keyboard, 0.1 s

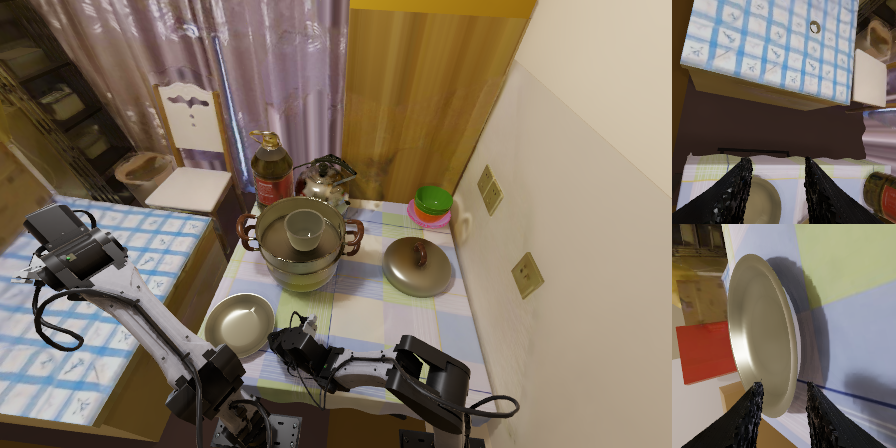R -147 805 317, -69 53 50, 47 85 -25, 31. L -458 506 321, -53 77 36, 0 -42 91, 37. Camera 870, 2 72 69, 100 -3 0

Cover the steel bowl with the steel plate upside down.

R> x1
